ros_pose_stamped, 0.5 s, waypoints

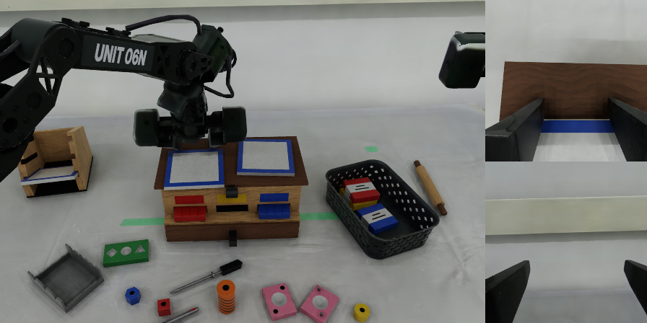R 383 -325 364, 100 -3 1, -3 -100 -1, 83. L 489 88 128, 47 1 -88, 1 -100 0, 52. Camera -105 30 561, 78 -4 -62, -5 -100 0
right_pose: {position: {x: 0.3830, y: -0.3251, z: 0.3643}, orientation: {x: 0.705, y: -0.013, z: 0.709, w: 0.005}}
right_gripper: {position: 0.0828}
left_pose: {position: {x: 0.4893, y: 0.0877, z: 0.1279}, orientation: {x: -0.970, y: -0.004, z: -0.243, w: 0.002}}
left_gripper: {position: 0.0515}

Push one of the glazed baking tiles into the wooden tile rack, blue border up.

right_pose: {position: {x: 0.3831, y: -0.3251, z: 0.3642}, orientation: {x: 0.705, y: -0.013, z: 0.709, w: 0.005}}
left_pose: {position: {x: 0.4674, y: 0.0897, z: 0.1249}, orientation: {x: -0.971, y: 0.004, z: -0.238, w: 0.000}}
left_gripper: {position: 0.0512}
